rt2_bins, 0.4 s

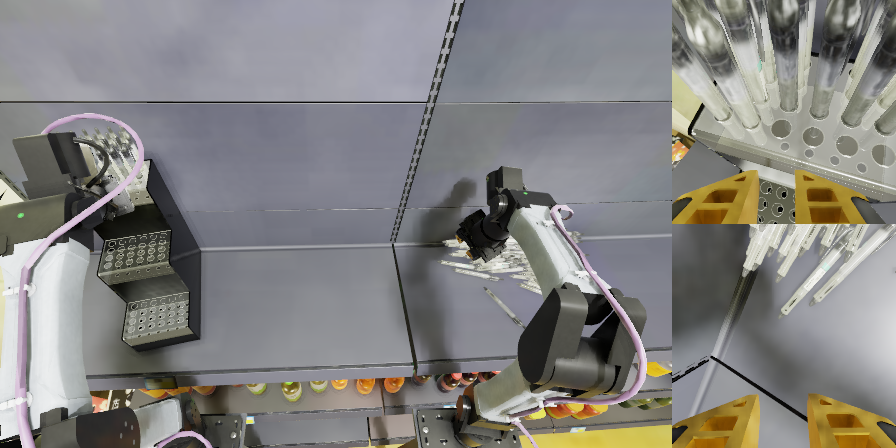R 355 -327 162, 33 1 -94, -83 -48 -29, 20. L 334 410 356, 71 40 -59, 47 -88 -3, 15. Camera -86 13 805, 62 -4 -78, -3 -100 3

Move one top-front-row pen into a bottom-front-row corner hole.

0 155 128 77 152 138 41 201 128 128 127 128 129 127 218
